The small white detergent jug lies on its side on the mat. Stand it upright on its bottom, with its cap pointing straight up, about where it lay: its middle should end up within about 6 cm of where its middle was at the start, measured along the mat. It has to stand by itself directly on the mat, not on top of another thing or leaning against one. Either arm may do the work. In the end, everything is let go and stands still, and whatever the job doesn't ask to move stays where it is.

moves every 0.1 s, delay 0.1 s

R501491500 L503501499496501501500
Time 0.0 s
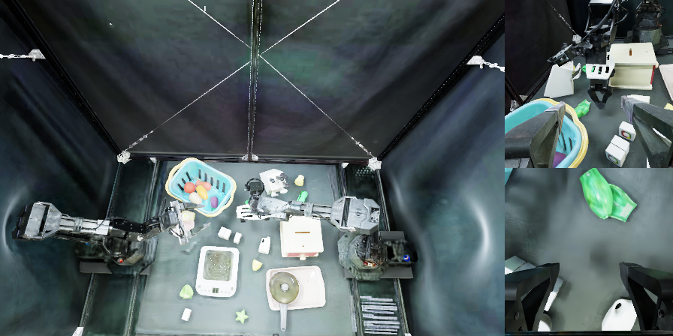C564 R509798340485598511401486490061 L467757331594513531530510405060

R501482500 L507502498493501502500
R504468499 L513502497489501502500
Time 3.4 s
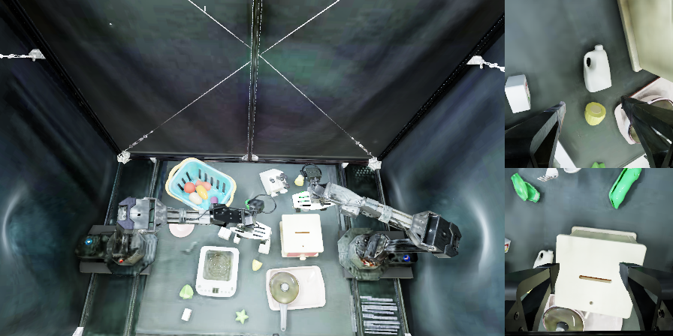C564 R556762339485598511402486489061 L513792317530595494591470472060

L510494494500495504500
L510493494500495502500
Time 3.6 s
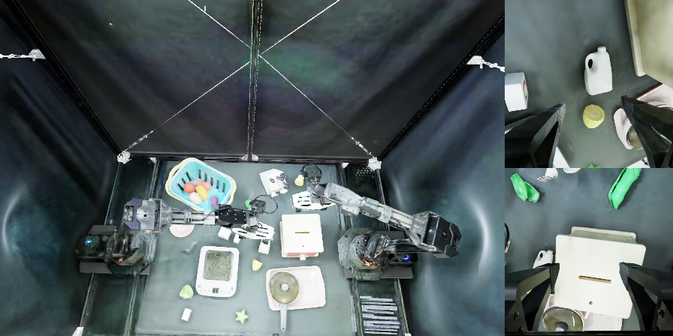C564 R556762339485598511402486489061 L515793317525597495594474476060

L509491493500497501500
L508492493500496501500
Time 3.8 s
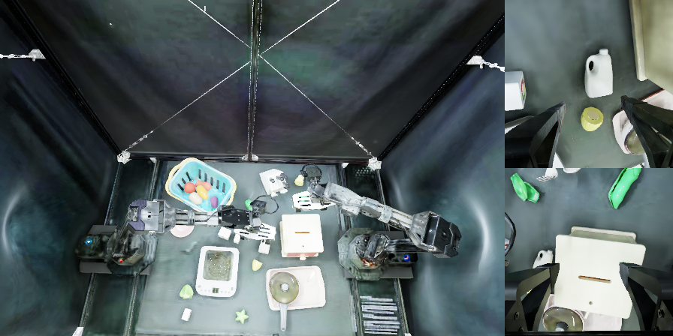C564 R556762339485598511402486489061 L515795317522597495595477479060

L508492493501496502500
L507490493
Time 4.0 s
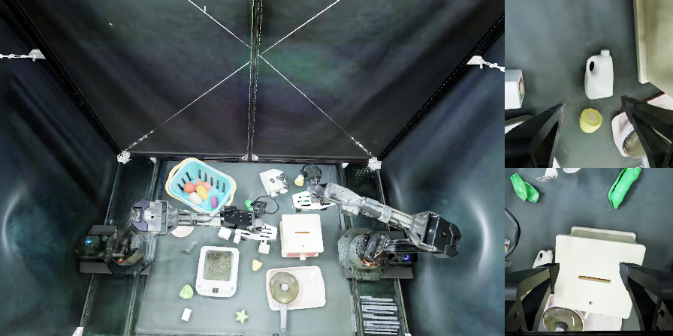C564 R556762339485598511402486489061 L516796317520598496596480482060

L506488494
L506485494
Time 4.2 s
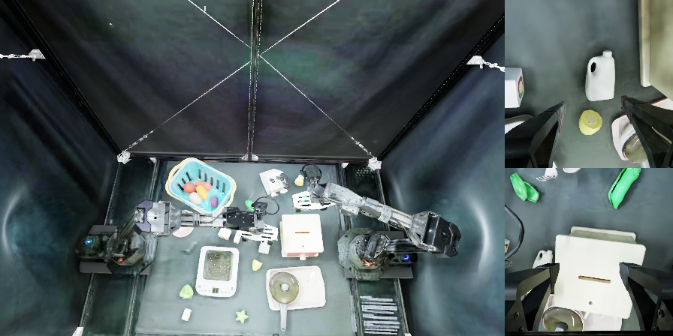C564 R556762339485598511402487489061 L516797316517598497597482484060

L506485495500500497500
L505485495500500497500
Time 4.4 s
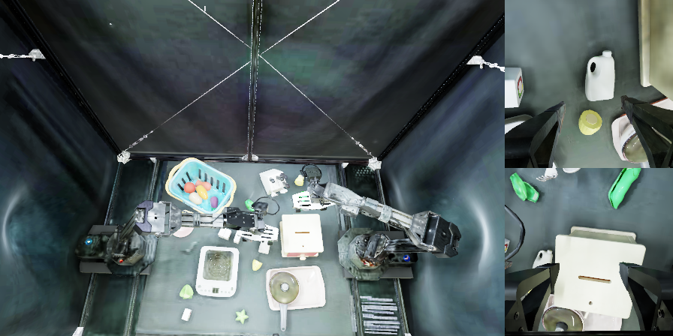C564 R556762339485598511402487489061 L516797316517598497597483484060

L505485495500500497500
L505485495500500496500
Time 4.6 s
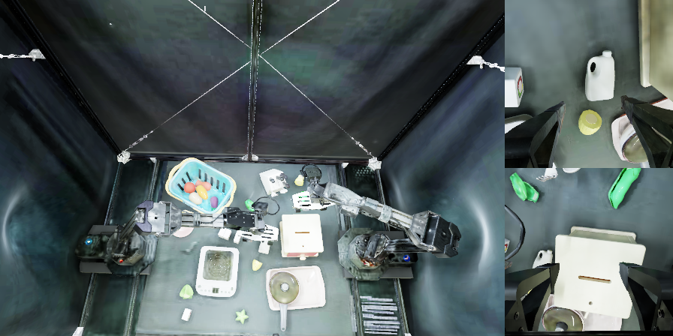C564 R556762339485598511402487489061 L516797316517599497597483484060

L505486495500500496500
L505486495500501497500
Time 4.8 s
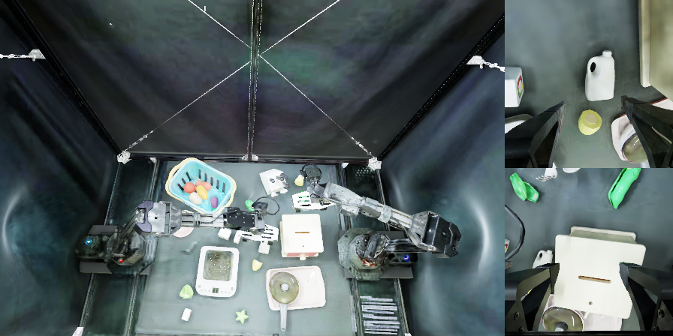C564 R556762339485598511402487489061 L516796316517598497597483484060

L504486495
L504485495500500497500
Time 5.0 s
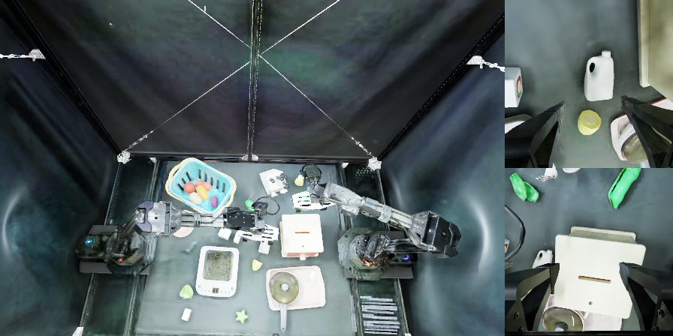C564 R556762339485598511402487489061 L516797316517598497597483484060

L505485495501500496500
L505485495501501496500
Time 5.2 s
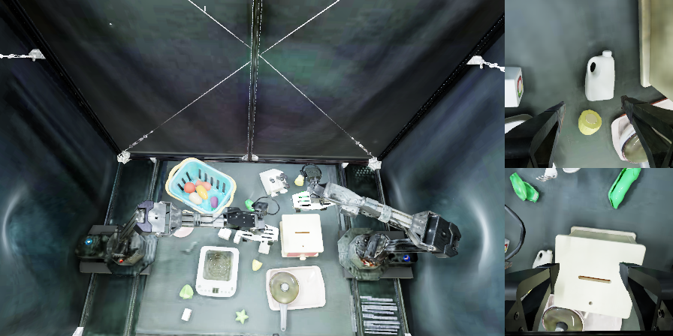C564 R556762339485598511402487489061 L516797316517599497597483484060

L505485495501501497500
L504486495500501497500
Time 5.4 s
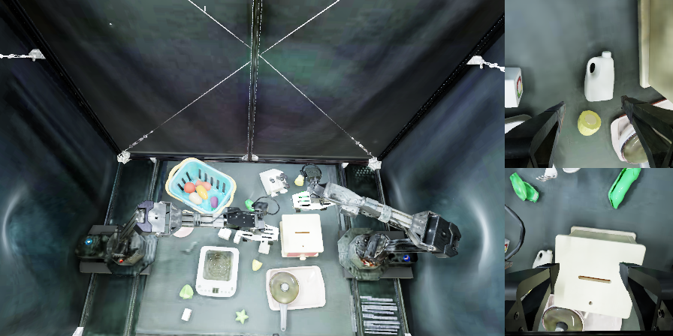C564 R556762339485598511402487489061 L517797316517598497597483485060

L505485494500501497500
L508491492500501496500
L510496491500501496500
L513504490500501495500
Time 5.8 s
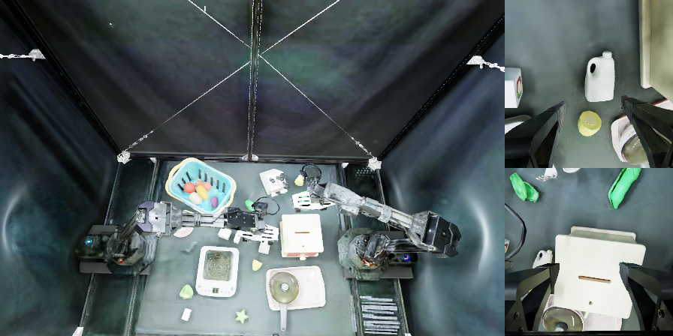C564 R556762339485598511402487489061 L517798316517599497597483485060

L513506488500502494500
L512505489500502494500
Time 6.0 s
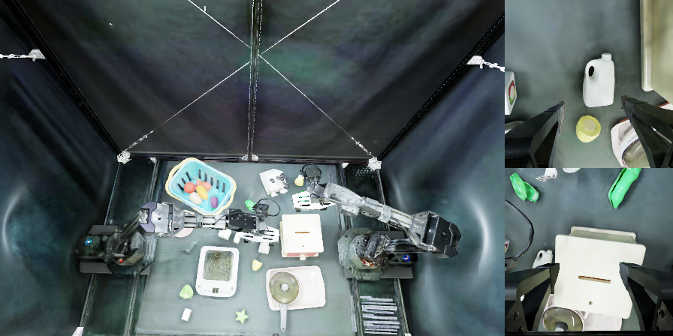C564 R556762339485598511402487489061 L518801316518598497597482484060

L508498491500502495500
L505498492500502497500
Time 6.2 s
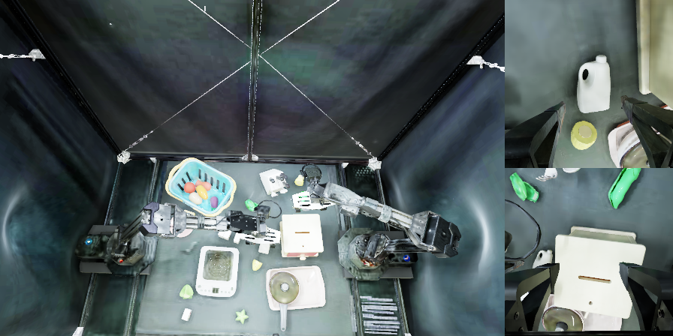C564 R556762339485598511402487489061 L520803315520598497597479484060

L504498493500502497500
L504499493500501497500
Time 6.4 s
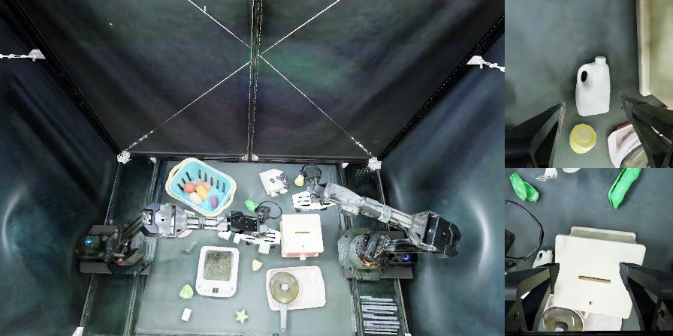C564 R556762339485598511402487489061 L520805315521598497596479484060

L504498493501501497500
L504495493
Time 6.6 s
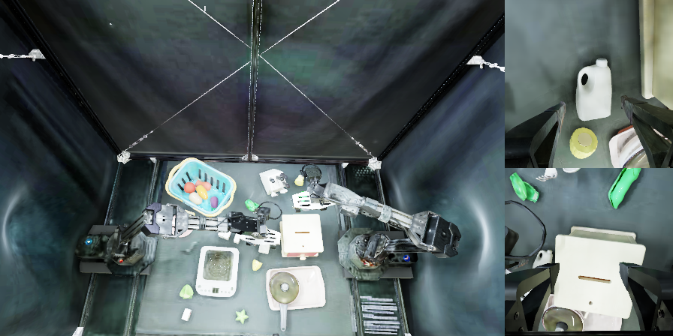C564 R556762339485598511402487489061 L521806315521598497596479484060

L504494493
L504496493
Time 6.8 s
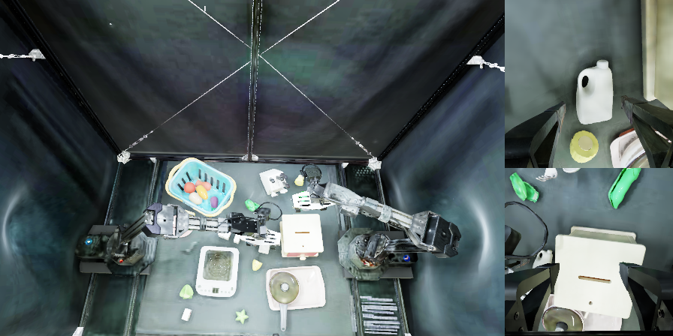C564 R556762339485598511402487489061 L521808315521598497596479483060

L504496494
L503494494
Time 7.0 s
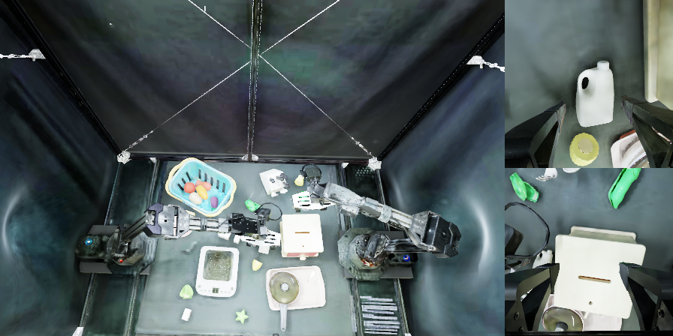C564 R556762339485598511402487489061 L521809314521598497596479483060

L503491494
L503489494
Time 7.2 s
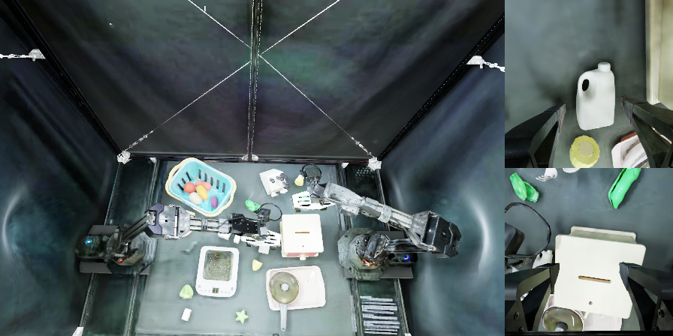C564 R556762339485598511402487489061 L521810314521598497596478483060

L503489494
L503489494
L503489494
L503488494
L503488494
L503488494
L503488495
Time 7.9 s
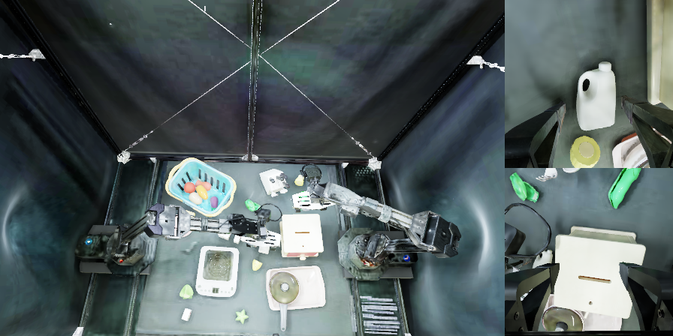C564 R556762339485598511402487489061 L521810314521598497596479483060

L503489497
L503489498
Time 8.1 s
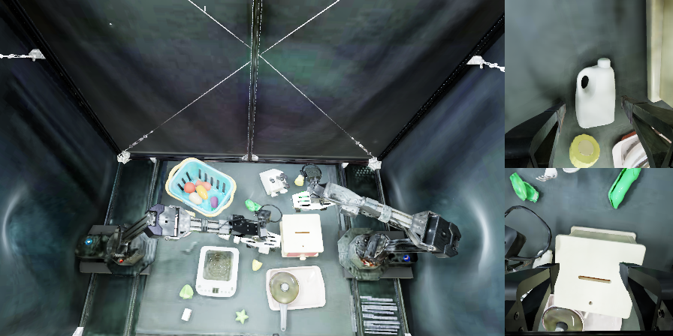C564 R556762339485598511402487489061 L521810313521598497596479482060

L503489499
L503489499
L503489499
L503489499
L503489499
L503489499
L503489499
L502490499
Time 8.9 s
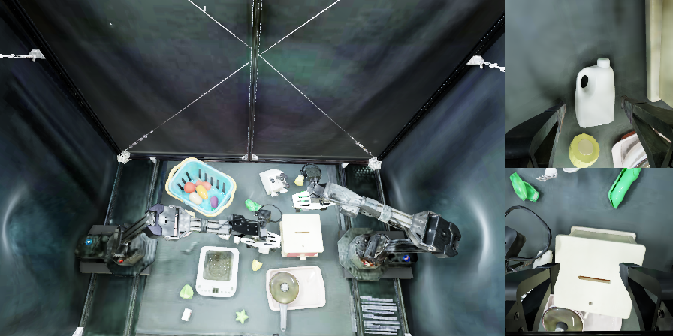C564 R556762339485598511402487489061 L521809313522598497596478482060

L502493499
L501496499
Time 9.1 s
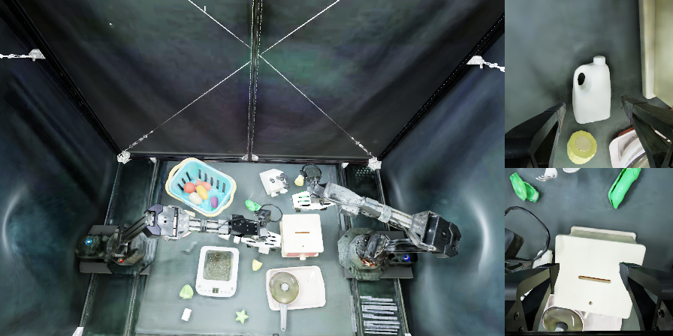C564 R556762339485598511402487489061 L522808313523597497596477482060

L501497499
L501497500
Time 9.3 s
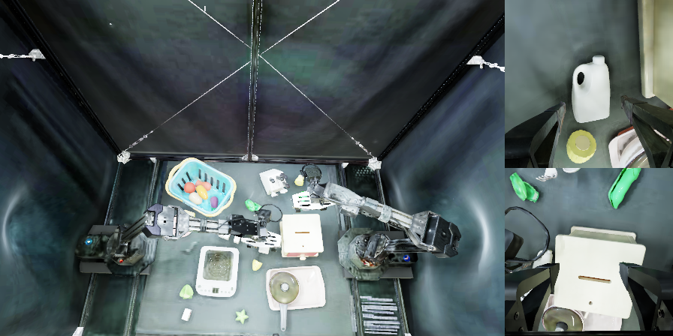C564 R556762339485598511402487489061 L522808313523597497596477482060

L501497500
L501497500
L501498500
L501498500
L501498500
L501498500
L501498500
L501498500
L500501501499500500500
L500504502499500501500
L499508504
L499512505500500502500
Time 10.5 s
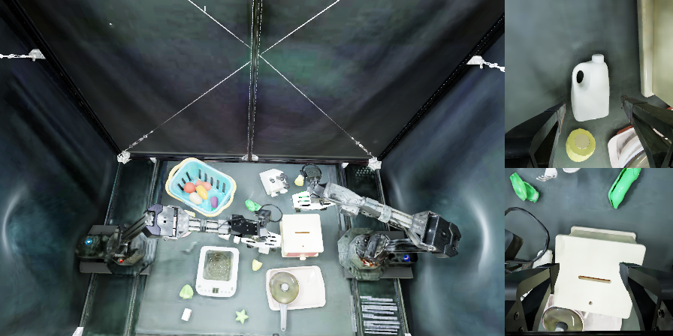C564 R556762339485598511402487489061 L522808313523597497596477483060

L498513506
L497515505500500503500
